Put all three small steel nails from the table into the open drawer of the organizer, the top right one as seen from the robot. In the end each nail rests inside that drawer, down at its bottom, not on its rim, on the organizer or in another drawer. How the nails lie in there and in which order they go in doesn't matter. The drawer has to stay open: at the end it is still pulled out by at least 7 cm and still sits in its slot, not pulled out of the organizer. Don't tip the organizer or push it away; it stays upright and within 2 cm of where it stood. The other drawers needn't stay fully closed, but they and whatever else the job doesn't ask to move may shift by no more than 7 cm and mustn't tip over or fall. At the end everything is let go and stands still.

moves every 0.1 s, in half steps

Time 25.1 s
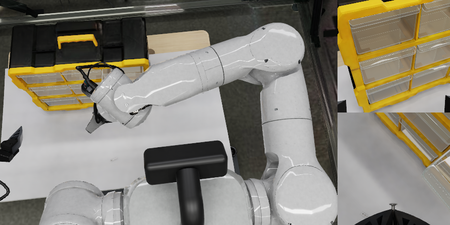C571 R460709324470592525565500576001e553653332 L399706311522558578596500473080e425708206

R549502648482564498500e542480500
R537500602488542498500e530486500
R516500546496518499500e511494499
R503502510
hold
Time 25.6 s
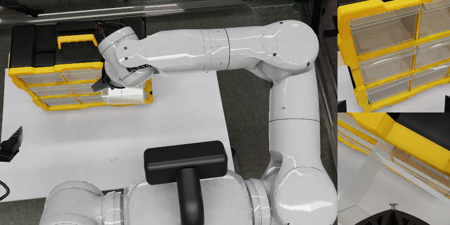C571 R466709341477594525582505558001e558651332 L399706311522558578596500473080e425708206

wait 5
R497510503495512502500
R494522506488524504500
R492530506484530505500
R492530506484530505500e489508501
R492530504484530503500e489510501
